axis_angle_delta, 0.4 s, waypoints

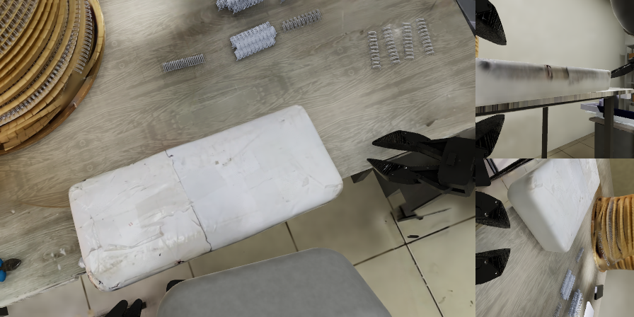R 380 -207 63, 32 82 -47, 93 -36 0, 29. L 133 214 39, 89 -45 0, 0 0 -100, 92. Camera 143 4 869, 27 4 -96, 1 -100 -4

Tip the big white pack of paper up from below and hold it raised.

right position: 0.0 0.0 0.0; rotation: 1.00 -0.08 0.03 0.1; gripper: 2.8
left position: 7.9 -4.0 -0.3; rotation: 0.53 0.83 -0.16 0.2
